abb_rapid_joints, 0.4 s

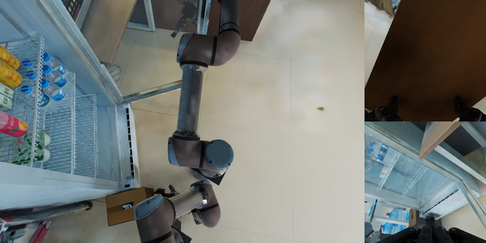R joints 24 -23 22 -30 -59 84, 508 -681 795, 15 88 -45, 32 -48 -82, 0. L joints -40 54 43 57 71 -203, 217 125 68, 80 45 -41, 60 -63 49, 88. Camera 50 -8 1630, 18 -30 -94, -86 -51 0
T_ROB_R: MoveAbsJ [24.5,-23.3,21.9,-30.3,-59.4,84.5], vmax, fine, tool0;
T_ROB_R: g_MoveTo 0.2;
T_ROB_L: MoveAbsJ [-40.0,54.4,43.1,57.5,71.1,-203.4], vmax, fine, tool0;
T_ROB_L: g_MoveTo 87.6;

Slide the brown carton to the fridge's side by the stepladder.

T_ROB_R: g_MoveTo 0.4;
T_ROB_L: MoveAbsJ [-37.0,55.3,46.1,53.2,68.9,-201.9], vmax, fine, tool0;
